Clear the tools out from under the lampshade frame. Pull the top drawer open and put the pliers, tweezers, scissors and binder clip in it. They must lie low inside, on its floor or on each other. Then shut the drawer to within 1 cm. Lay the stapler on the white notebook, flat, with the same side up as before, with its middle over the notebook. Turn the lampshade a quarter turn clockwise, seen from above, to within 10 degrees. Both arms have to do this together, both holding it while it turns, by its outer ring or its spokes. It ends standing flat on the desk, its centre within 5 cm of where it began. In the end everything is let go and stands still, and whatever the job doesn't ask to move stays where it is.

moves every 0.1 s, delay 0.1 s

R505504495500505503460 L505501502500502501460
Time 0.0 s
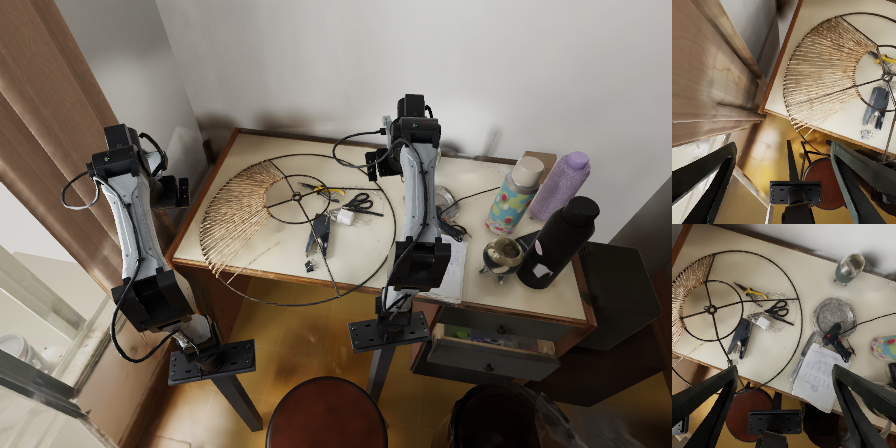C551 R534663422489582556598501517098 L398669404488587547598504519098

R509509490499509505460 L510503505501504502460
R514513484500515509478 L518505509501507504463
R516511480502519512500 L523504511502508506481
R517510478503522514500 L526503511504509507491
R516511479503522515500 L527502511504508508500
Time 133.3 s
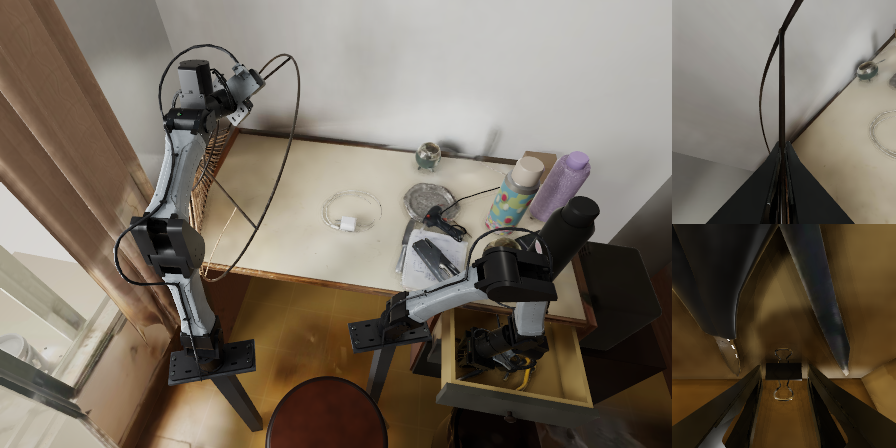C551 R590770348470595507482502402048 L450631465543522588563563454006

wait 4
R501485500
R500470500
R506449497500500498500
R517435493501500493500
R533437482503500488500
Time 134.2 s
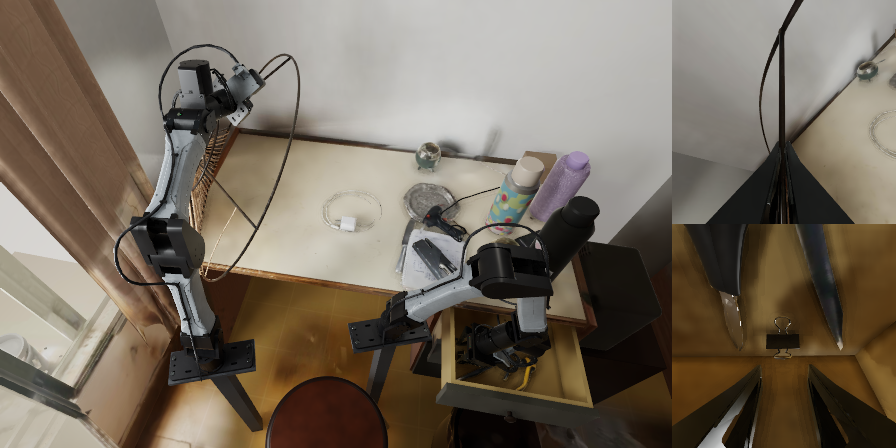C551 R589760348465593508482502402048 L450631465543522588563563454006

R541445474505501486500
R540461471506500487500
R536471474507500488500
R534476477508499488500
R523484487507499492500
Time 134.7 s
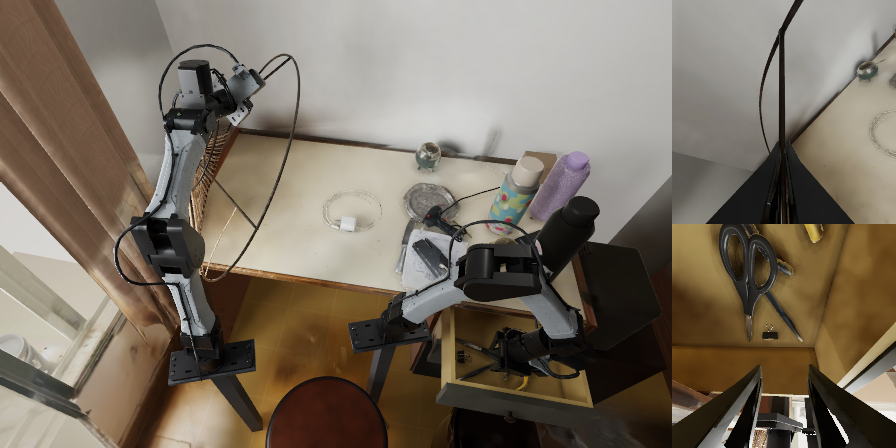C551 R603743336480597511480507402048 L450631465543522588563563454006

R521487488508499494500
R521488486509499495500
R528486480509500492500
R521488486507500493500
R520489486508500493500
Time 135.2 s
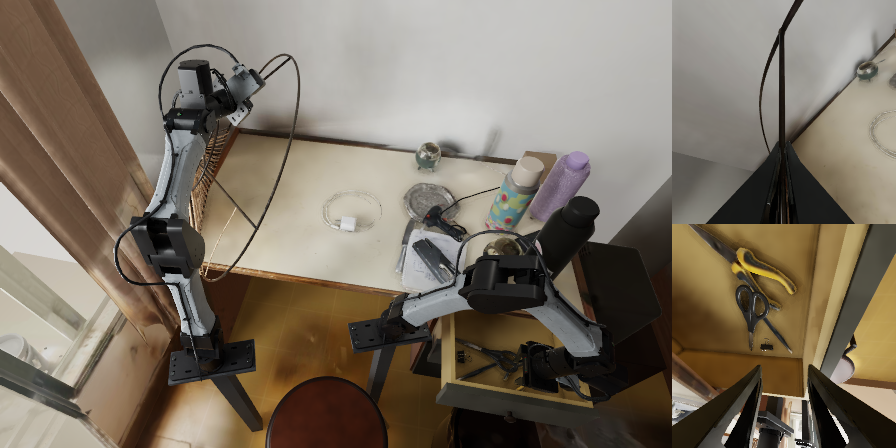C551 R613737326490598517480515403048 L450631465543522588563563454006

R522490483509500493500
R528489477510500490500
R520492484508500492500
R516499483510500490500
R514506479512500489500
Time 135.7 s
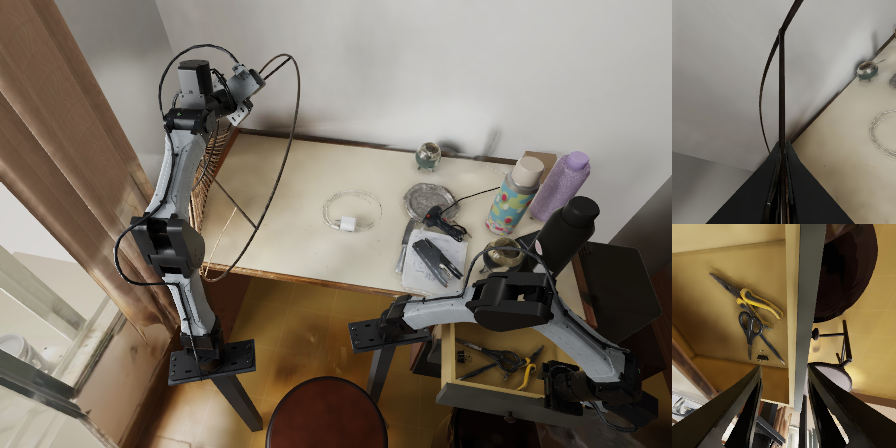C551 R621734315500597523480522405048 L450631465543522588563563454006

R515510475513500487500
R511517473513501485500
R509521476513500484500
R508524478513500483500
R508529484515499486500
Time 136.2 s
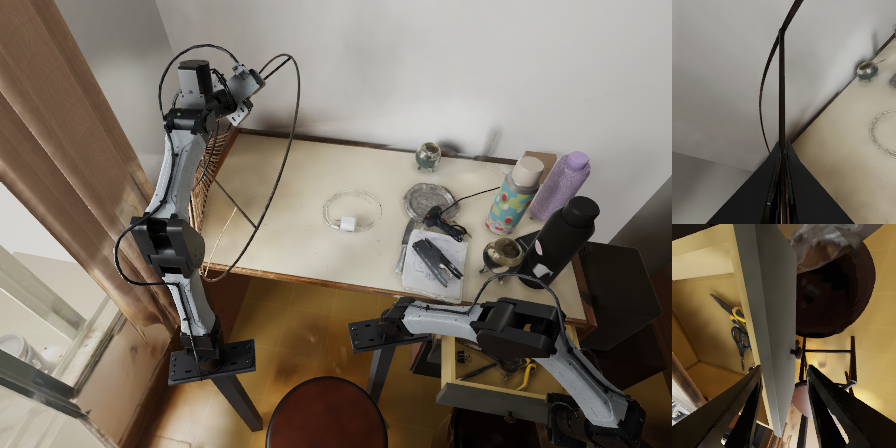C551 R623742301514593534481536409048 L450631465543522588563563454006

R508531489517498489500
R509525496515498491500
R508523508515497496500
R509520515515496501500
R511514522513497501500
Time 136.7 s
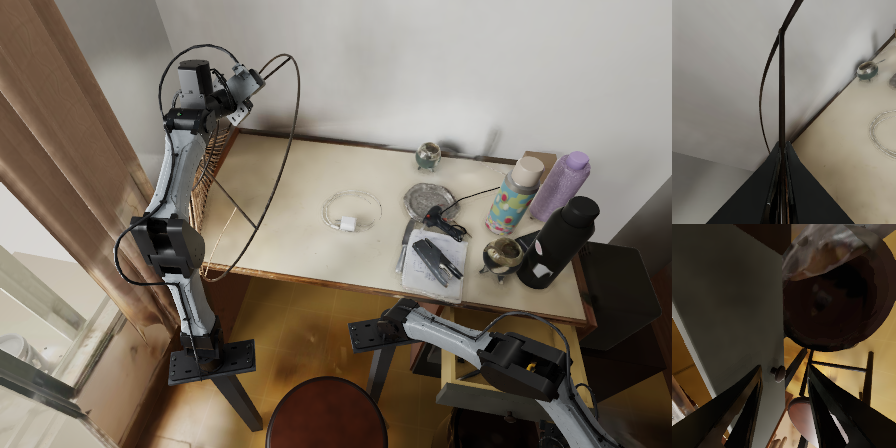C551 R623756295519585549484552416048 L450631465543522588563563454006

R511510529511498500500
R512500537509499498500
R513496542509500498500
R510495548510501498500
R512488553511502498500
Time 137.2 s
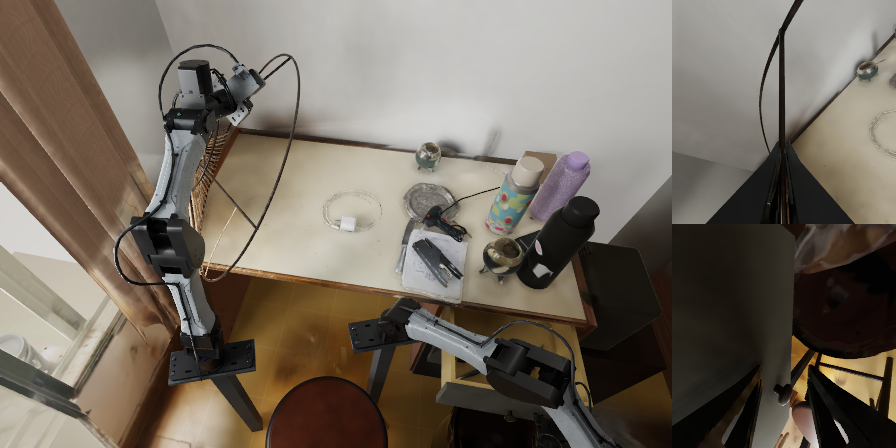C551 R625764302515581556486558420048 L450631465543522588563563454006

R517483562512501497500
R519481568513501496500
R518480559513501496500
R517480558513502497500
R517479557513503496500
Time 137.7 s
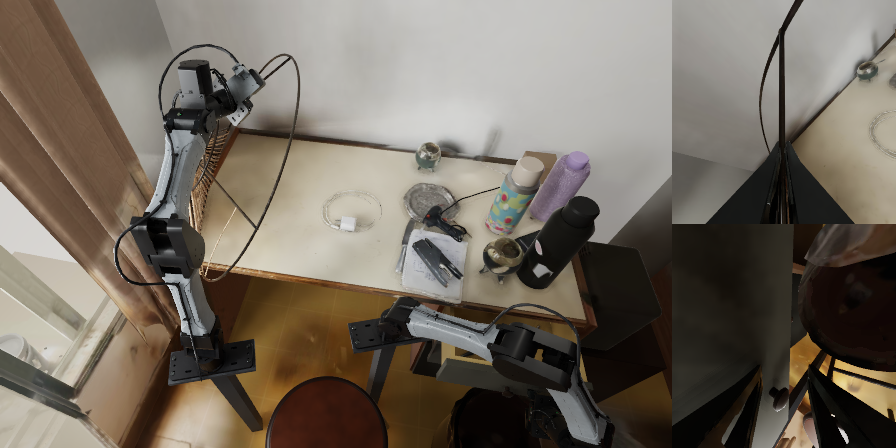C551 R627766318515578561487563423048 L450631465543522588563563454006

R515479548511504496500
R516478552512503497500
R516478556513503497500
R515478550512502497500
R514477555513502497500
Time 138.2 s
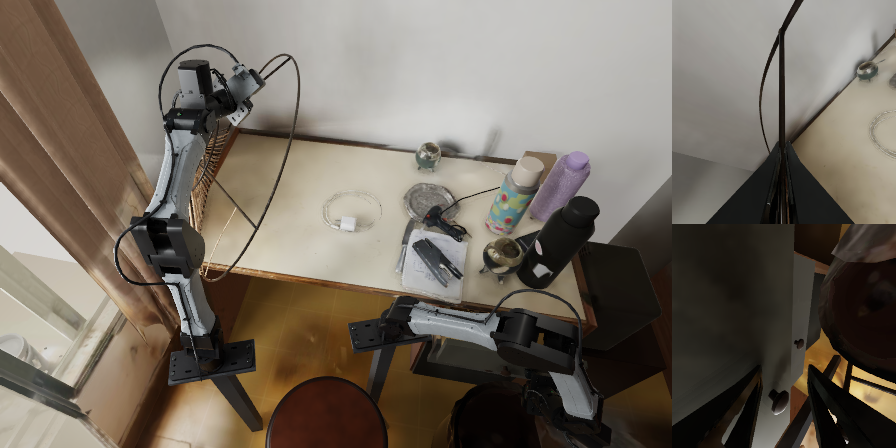C551 R630767331516574565487567427048 L450631465543522588563563454006

R515477557513502496500
R513477551512503497500
R513476553513502498500
R512476552513502498500
R512476549513502497500
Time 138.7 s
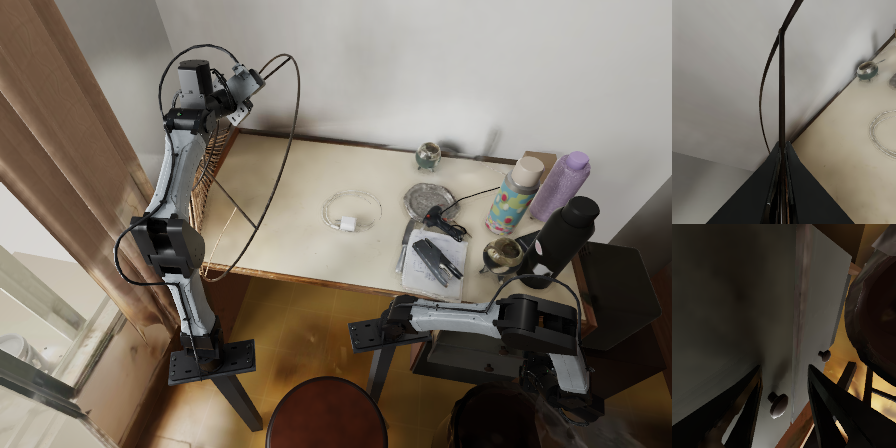C551 R633768345517570569487571431048 L450631465543522588563563454006

R509475540512502498500
R508475536511502498500
R508475532510502498500
R508475531510501498500
R507475531510500498500
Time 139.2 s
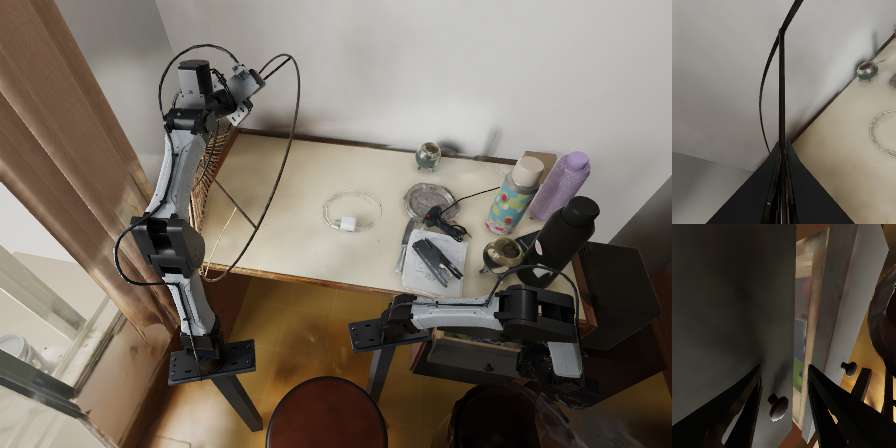C551 R635768354519567572486574435048 L450631465543522588563563454006

R507475530510500497500
R507475529510500497500
R507475528509500497500
R507475527509500497500
R506475526509500497500
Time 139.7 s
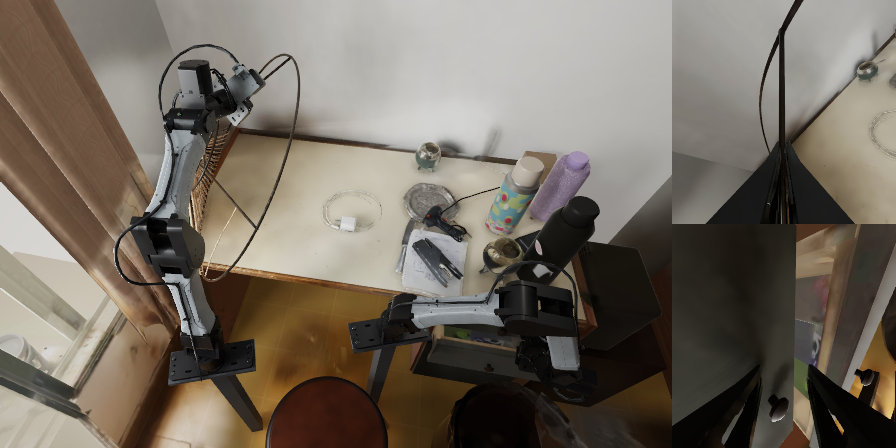C551 R636768358519565574486576436048 L450631465543522588563563454006

R505475523508500497500
R504475521508499498500
R504475521508499498500
R505475520508499497500
R505475521508499497500
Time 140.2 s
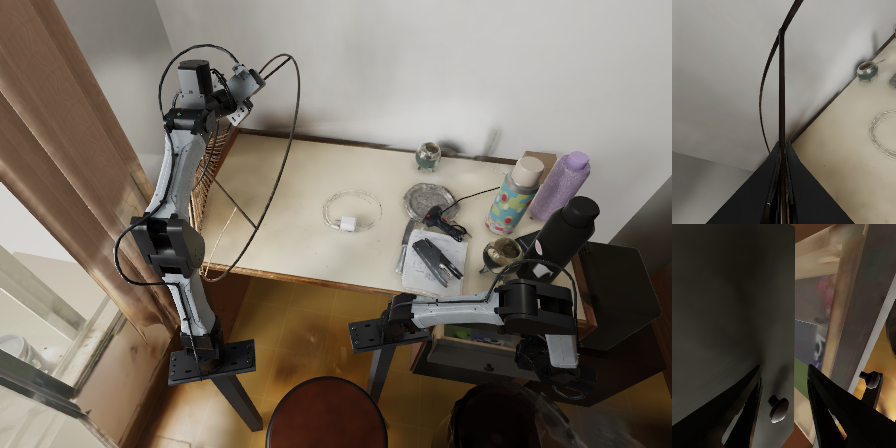C551 R636769359520565574486576437048 L450631465543522588563563454006

R505475521508499497500
R505475521508498497500
R505475521508498497500
R503465509508498496494
R501454498508498497494
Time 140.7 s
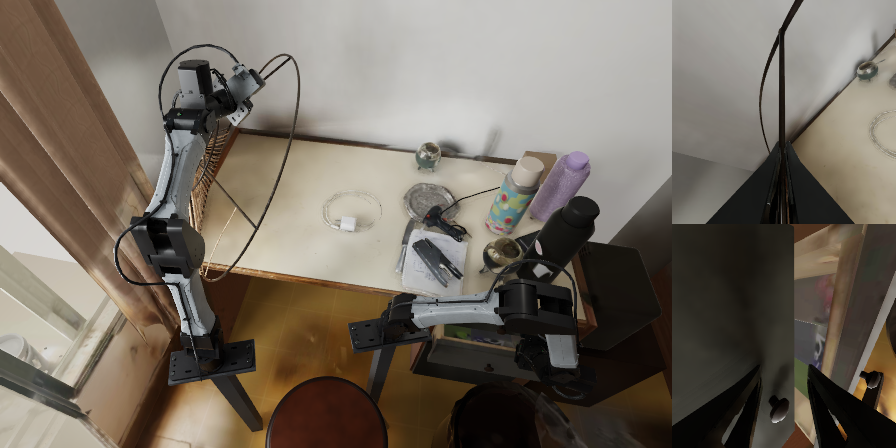C551 R635768359519565574484576437047 L450631465543522588563563454006

R494443485505493491494
R492438473501489482500
R487442470497484476500
R481451474494480473500
R474460481493477474500
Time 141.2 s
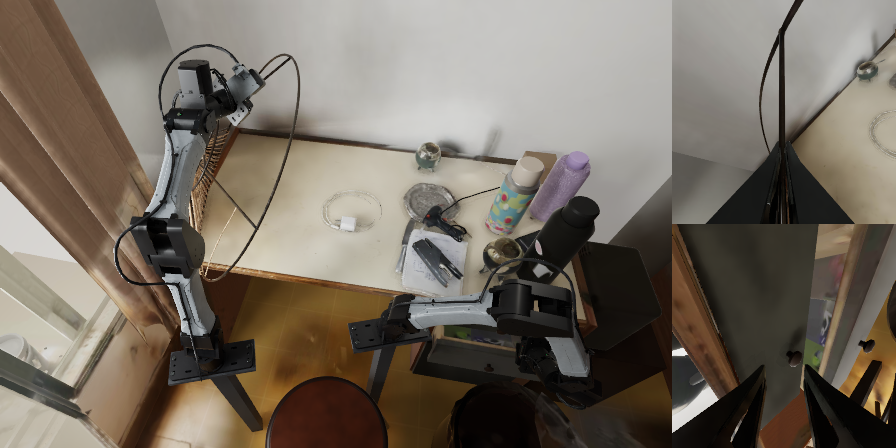C551 R628753352514561578492579439040 L450631465543522588563563454006

R466466486493475476500
R476476493495481482500
R475477493495481483500
R470475494496480484500
R464471497495478483500
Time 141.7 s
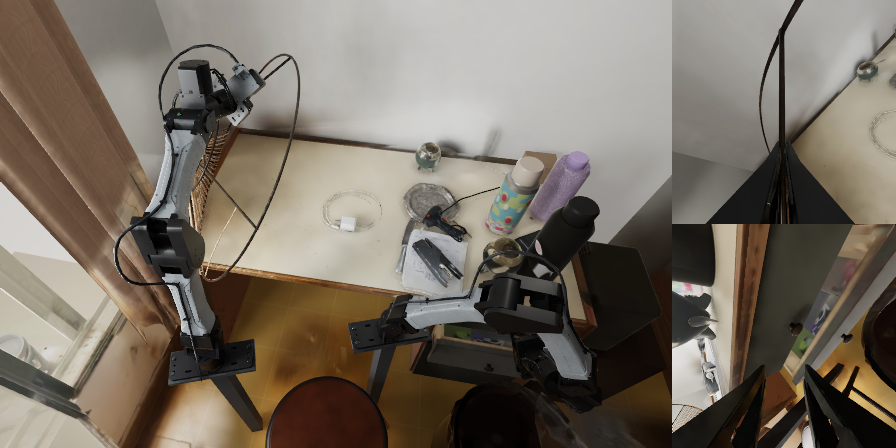C551 R617744347507564576524573436040 L450631465543522588563563454006

R465470498495477480500
R464471504495475480500
R463473507495475481500
R462474511495475482500
R462474514496475483500
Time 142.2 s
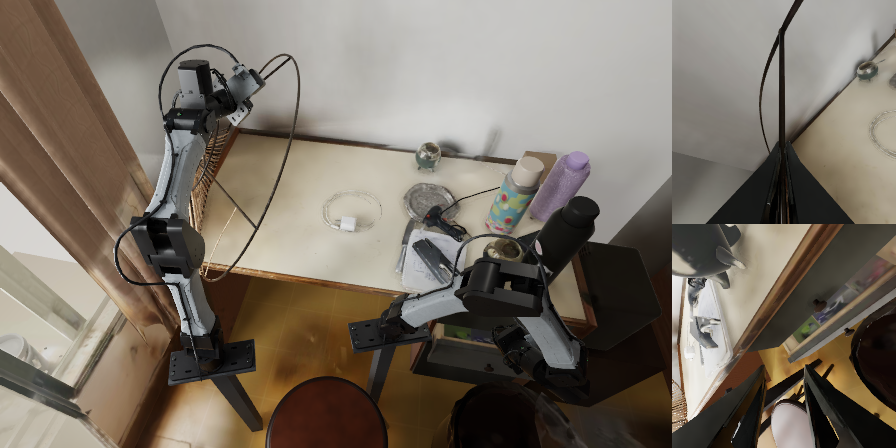C551 R604735347499569572556561443040 L450631465543522588563563454006

R462475517496475483500
R462477521496475484500
R462478526497474485500
R462478528497474486500
R473485520499482490500
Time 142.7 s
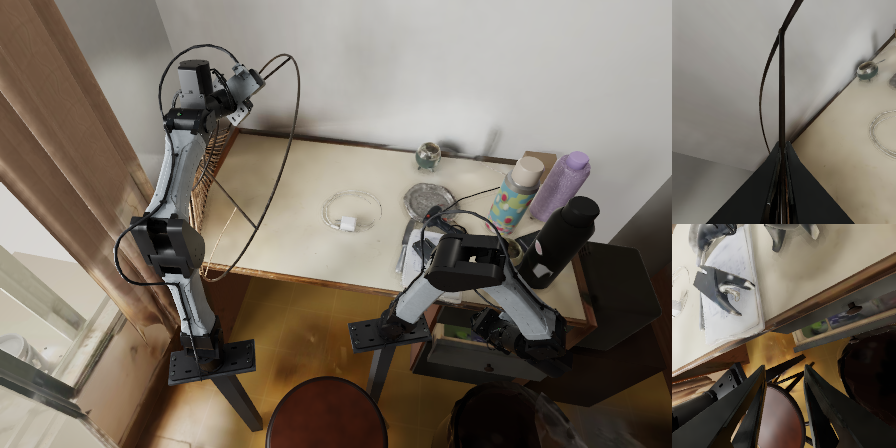C551 R590726353491575566581544461040 L450631465543522588563563454006

R473486521499483491500
R469486525499482491500
R473487523499484493500
R473485523499484492500
R469487526499482493500
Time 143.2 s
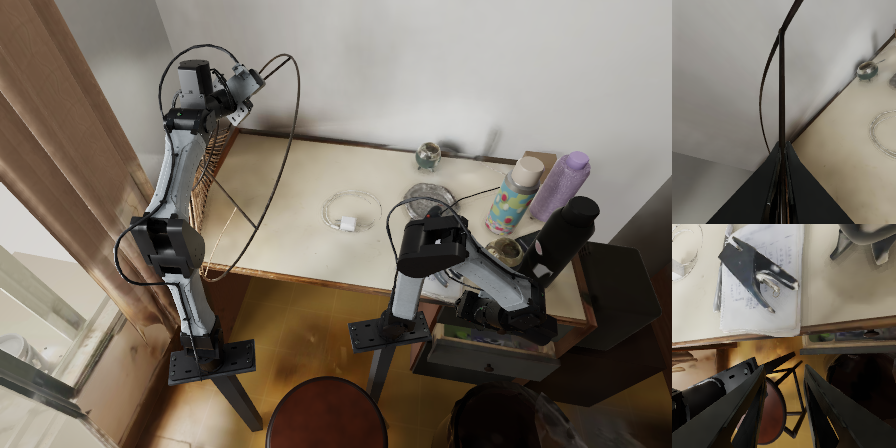C551 R582721361487579560593531480040 L450631465543522588563563454006

R471488524500485495500
R472488524500485494500
R468489527499483494500
R470491523500486495500
R470491524500487496500
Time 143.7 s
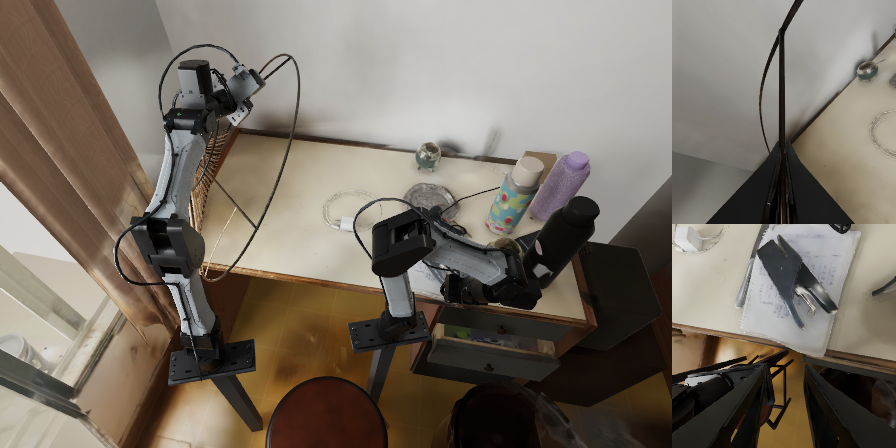C551 R573716371482583553598520503040 L450631465543522588563563454006

R467492526499486497500
R470493523499488498500
R469492523499489498500
R466494525498488498500
R470495521498490499500
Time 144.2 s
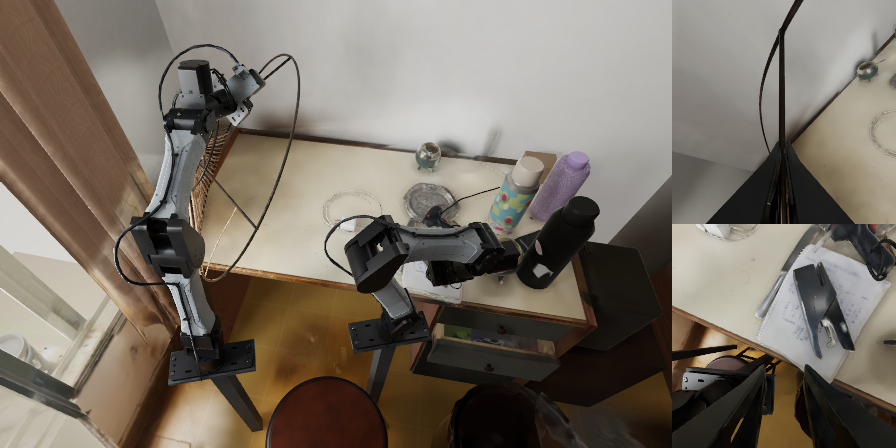C551 R564712381478585547596510527040 L450631465543522588563563454006

R470496521498491499500
R470496524497490498500
R473496522498492498500
R474495522498492497500
R474493526498491496500
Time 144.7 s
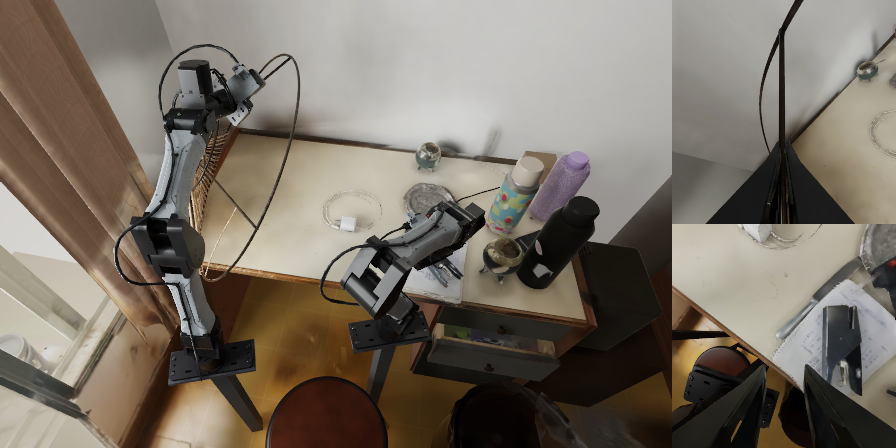C551 R552711391472588538587507548040 L450631465543522588563563454006

R477492524499492496500
R478493526499492496500
R476494528498490496500
R477494526498491497500
R477495527498491496500
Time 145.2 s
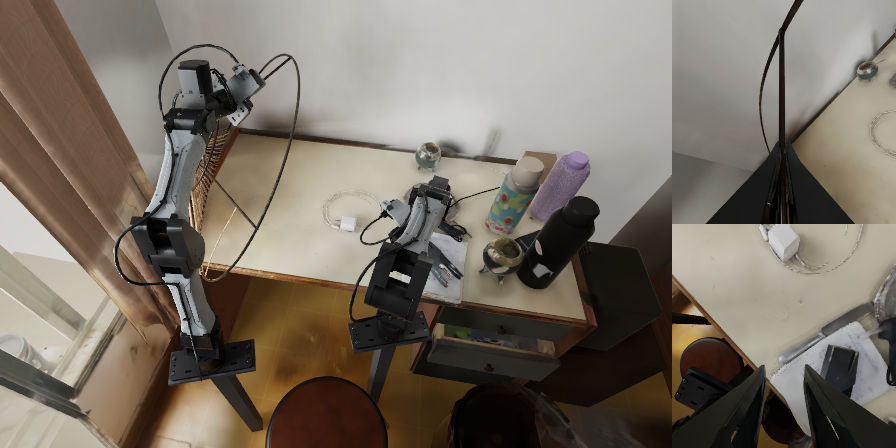C551 R543709403472591530575502566040 L450631465543522588563563454006

R476496529499489496500
R477496528499489496500
R476497529499489496500
R474497531499487496500
R475497530499488496500
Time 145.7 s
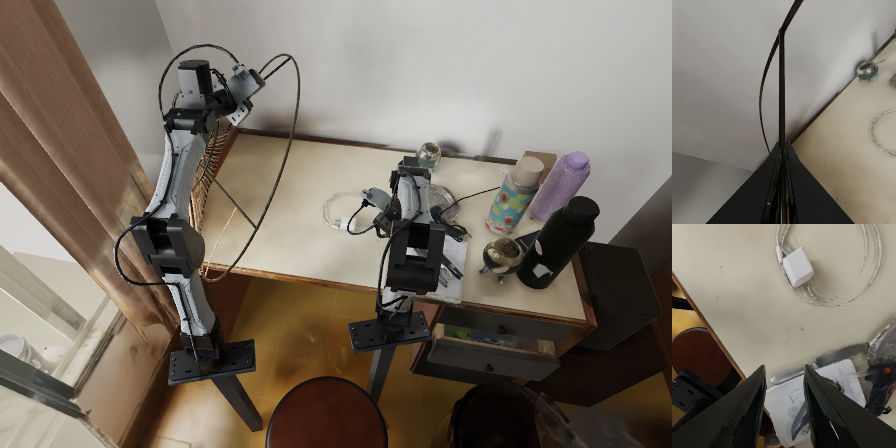C551 R533709415473594521561500580040 L450631465543522588563563454006

R475499530499487496500
R474500532500485496500
R474501530500485497500
R473503529500484497500
R473505529499483498500
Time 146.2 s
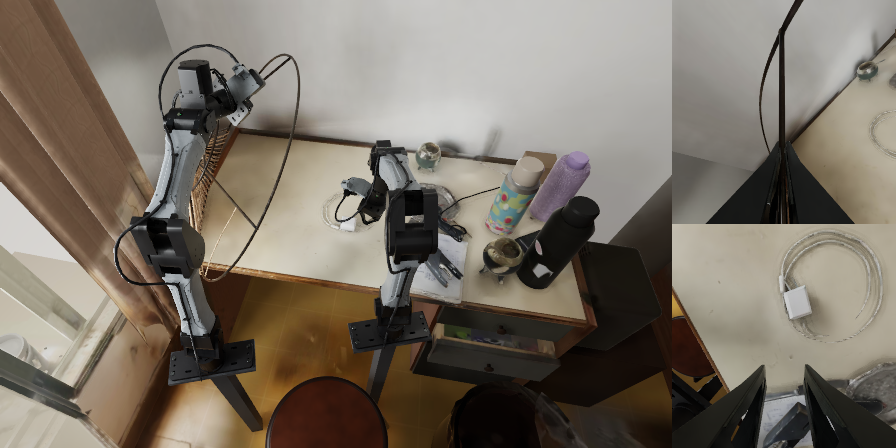C551 R523711429475596512544500590040 L450631465543522588563563454006

R473506527499483498500
R481504515499488499500
R485507508499490499500
R488508506500492500500
R487512505499492500500
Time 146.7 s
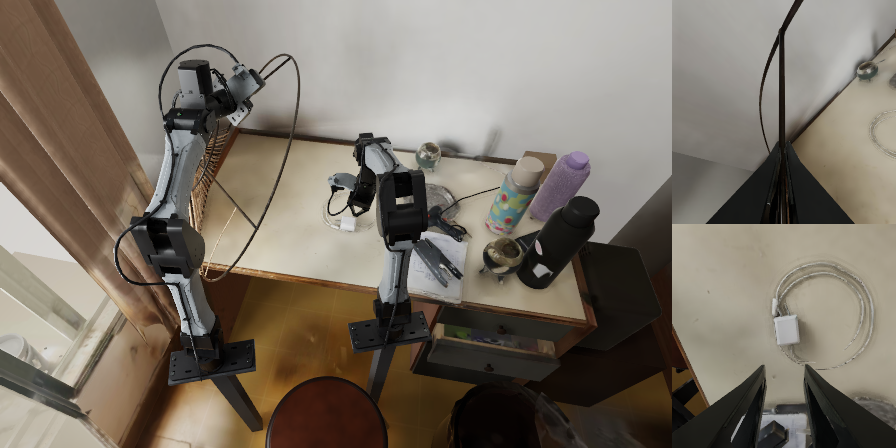C551 R516714439476597507529500596040 L450631465543522588563563454006

R487511505499493500500
R488508505500494500500
R489505505501495501500
R490504505501495501500
R490504504501496501500
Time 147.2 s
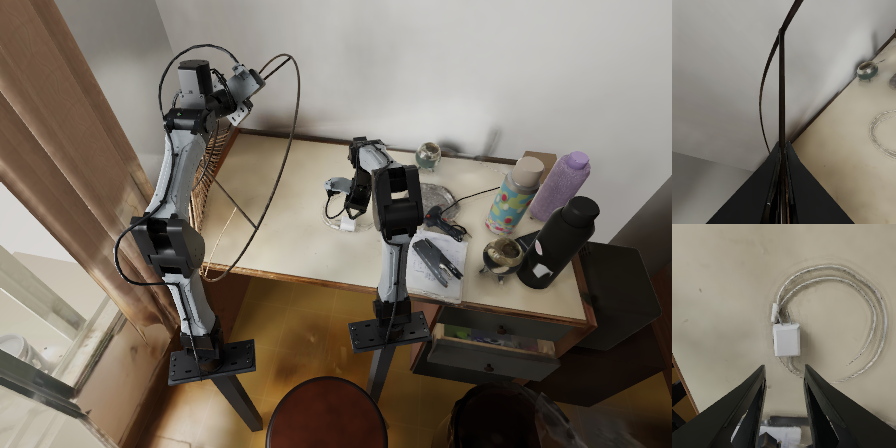C551 R514720441477597503523502597040 L450631465543522588563563454006

R490504504500496501500
R490504503500496501500
R491502503500496501500
R492499502501497501500
R493497501
